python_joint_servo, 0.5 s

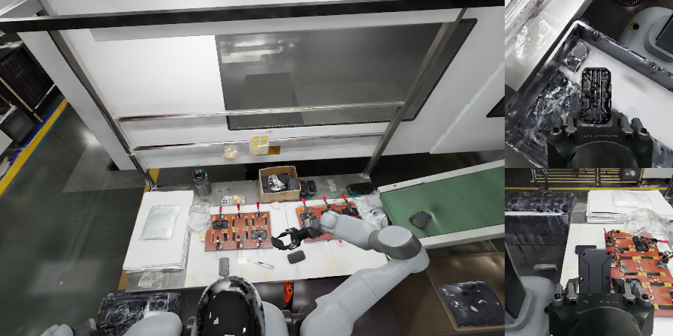R joints 56 36 -132 99 66 21 -43, 390 -183 493, 0 76 -65, 100 0 0, 57. L joints 24 27 80 -92 -31 -21 34, 78 602 353, 15 -24 -96, -85 -53 0, 56. Camera -60 -54 1649, 64 -2 -77, -6 -100 -3
right.servo_j([0.976, 0.622, -2.311, 1.733, 1.158, 0.365, -0.747])
right.gripper.move(0.057)
left.servo_j([0.421, 0.478, 1.389, -1.605, -0.546, -0.359, 0.591])
left.gripper.move(0.056)

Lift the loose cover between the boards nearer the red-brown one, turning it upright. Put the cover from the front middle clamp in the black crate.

right.gripper.move(0.040)
left.servo_j([0.433, 0.115, 1.826, -1.166, -0.722, -0.666, 0.318])
left.gripper.move(0.040)
